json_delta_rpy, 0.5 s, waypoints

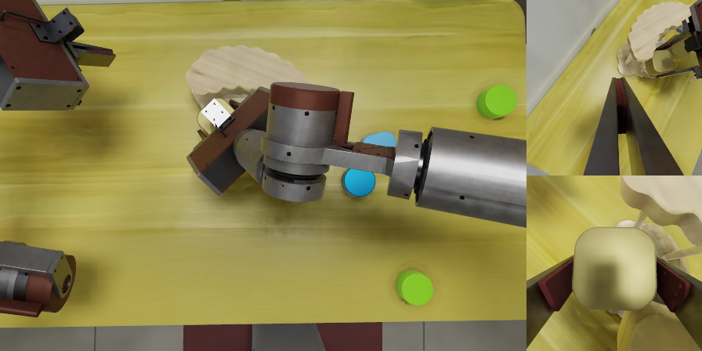R 491 127 85, 35 36 -87, 71 -71 0, 64. L 558 276 201, 18 -47 -86, -81 -57 14, 0. Camera 377 50 742, 4 1 -100, 1 -100 -1

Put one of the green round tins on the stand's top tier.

{"right": {"position": {"x": -2.9, "y": 0.5, "z": 43.5}, "rotation": {"roll": 0.1, "pitch": -0.1, "yaw": 0.1}}, "left": {"position": {"x": -0.2, "y": 0.0, "z": -0.2}, "rotation": {"roll": 0.0, "pitch": 0.1, "yaw": 0.0}}}
